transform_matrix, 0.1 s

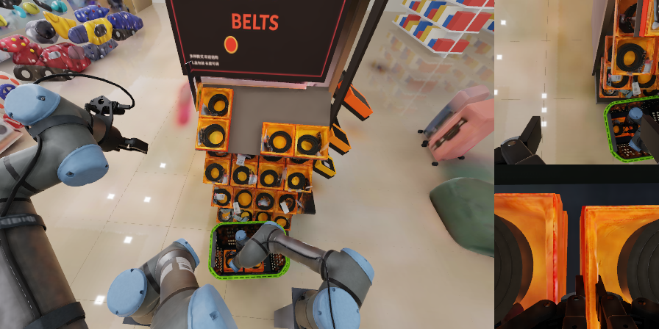R 353 9 113, -28 -4 -96, -13 99 0, 10. L 369 364 1306, 48 1 -88, -1 -100 -2, 88. Camera -48 -45 1777, 64 4 -77, 8 -100 1
right matrix: -0.952 -0.134 -0.276 0.353 -0.128 0.991 -0.041 0.009 0.279 -0.004 -0.960 0.113; gripper: 0.010
left matrix: 0.877 -0.005 0.481 0.369 -0.013 -1.000 0.012 0.364 0.481 -0.017 -0.877 1.306; gripper: 0.088

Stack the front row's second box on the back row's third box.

right matrix: -0.952 -0.134 -0.276 0.353 -0.130 0.991 -0.032 0.008 0.278 0.005 -0.961 0.114; gripper: 0.024
